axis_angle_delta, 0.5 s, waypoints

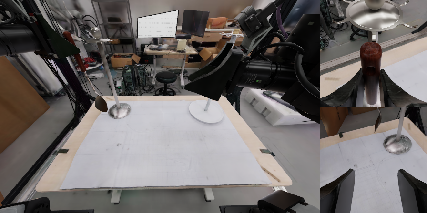R 255 -94 341, 36 93 -1, 93 -36 -2, 51. L 402 280 382, 90 -43 -6, -43 -90 1, 17. Camera -1 -2 477, 75 -2 -66, -2 -100 1

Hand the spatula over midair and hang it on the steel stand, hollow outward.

right position: 0.0 0.0 0.0; rotation: 0.41 0.88 0.24 0.1; gripper: 5.1
left position: 1.9 -1.1 -1.1; rotation: -0.29 0.93 -0.22 1.1; gripper: 0.0
